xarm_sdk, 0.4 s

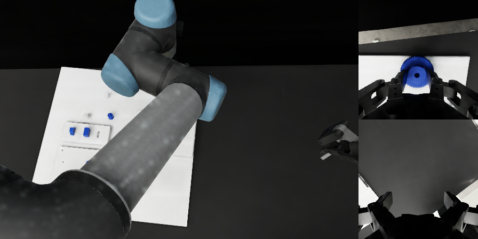R 337 -254 309, 1 -2 -100, -65 -76 1, 85. L 641 56 37, 0 0 -100, -12 -99 0, 36. Camera 224 19 848, 36 -1 -93, -2 -100 0
right.set_servo_cartesian([337.2, -254.2, 309.4, 179.4, -1.5, -40.7])
right.set_gripper_position(850)
left.set_servo_cartesian([640.5, 55.7, 37.2, 179.8, 0.2, -6.8])
left.set_gripper_position(357)

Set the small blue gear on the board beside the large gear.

right.set_servo_cartesian([337.2, -254.2, 309.3, 179.4, -1.5, -40.7])
left.set_servo_cartesian([641.0, 56.5, 53.8, 179.8, 0.3, -6.7])
left.set_gripper_position(424)
